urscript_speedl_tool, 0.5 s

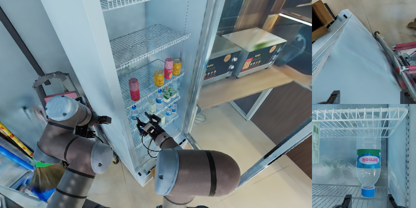R -86 683 543, -61 1 79, -79 0 -61, 54. L -284 594 439, -2 88 48, -100 -2 0, 87. Camera 1666, 0 73 68, 100 1 0

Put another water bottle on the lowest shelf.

speedl(in_tool([-0.001, 0.002, 0.087, 0.00, 0.00, 0.00]), a=5) # right
rq_move(99) # right
speedl(in_tool([0.000, 0.000, 0.000, 0.00, 0.00, 0.00]), a=5) # left
rq_move(1) # left
